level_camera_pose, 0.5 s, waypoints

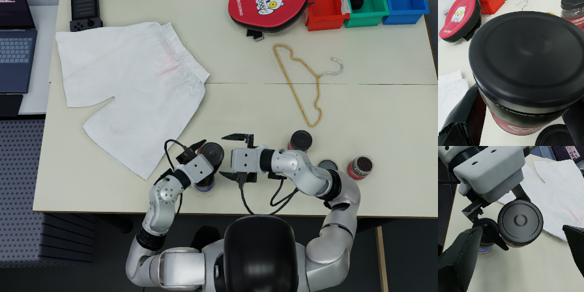R 2 893 269, -84 49 24, 8 -34 94, 74. L -34 968 300, 62 36 70, 61 35 -71, 58. Camera 1109, -1 95 31, 100 1 0
R501723317416549524508466594074 L492742325562536570561535429058

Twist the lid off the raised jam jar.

R498722316415549522505466594073 L490741324559533574563539433017
